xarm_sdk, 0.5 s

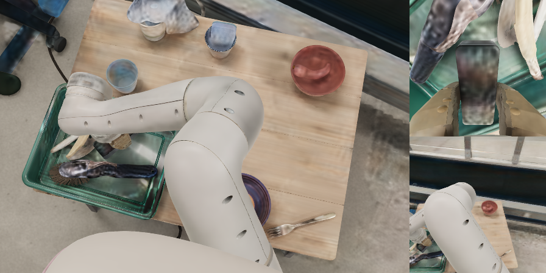R 489 303 65, 11 -8 -99, 60 80 0, 47. Camera 146 10 1307, 30 6 -95, 20 -98 0
arm.set_servo_cartesian([488.9, 302.6, 65.4, -180.0, 7.9, 142.9])
arm.set_gripper_position(308)

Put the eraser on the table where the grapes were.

arm.set_servo_cartesian([499.9, 296.8, 105.0, -180.1, 7.7, 142.9])
arm.set_gripper_position(25)
